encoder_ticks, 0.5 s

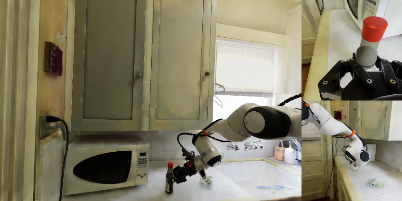R joints -21 41 3 -95 76 120 50, 730 -52 75, 46 75 -48, 85 -53 -1, 48. Camera 89 516 529, 84 -55 0, -54 -84 5
1806,2519,2084,971,2913,3411,2622,48

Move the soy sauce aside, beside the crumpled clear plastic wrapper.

1805,2473,2081,950,2903,3403,2643,7
